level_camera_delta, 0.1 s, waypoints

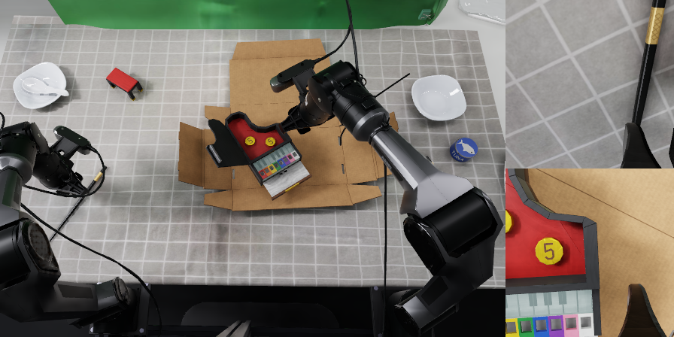R 102 715 365, -6 97 22, 87 -5 49, 33. L -413 795 241, -5 100 -8, 86 0 -51, 21. Camera 856, -2 94 34, 100 2 0

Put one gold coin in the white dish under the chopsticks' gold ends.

R471502493499500504501 L499500500500500500501
